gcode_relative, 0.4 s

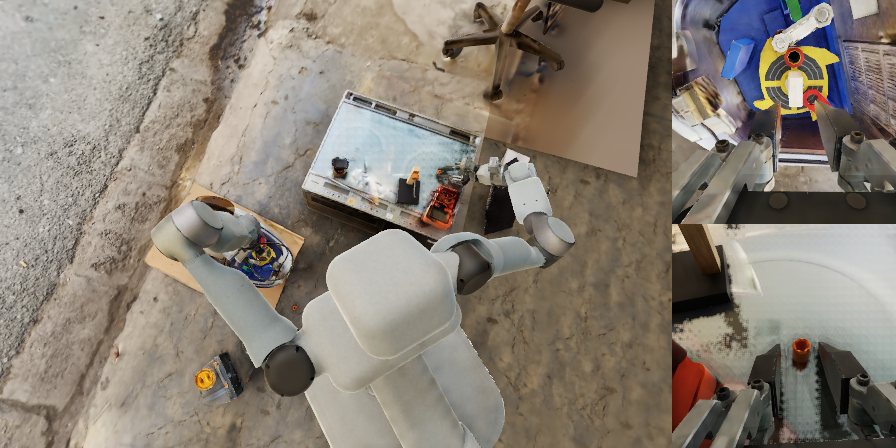R 325 -553 197, 63 53 -57, 65 -76 0, 30. L 404 211 168, 0 0 -100, 96 29 0, 26. Camera 23 89 1531, 23 -13 -96, -49 -87 0

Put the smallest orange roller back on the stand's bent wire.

T1 G91 G1 X0.6 Y-0.7 Z-0.7 A0.1 B0.0 C-0.4 S20.0
T2 G91 G1 X0.0 Y0.0 Z0.0 A0.0 B0.0 C0.0 S26.2
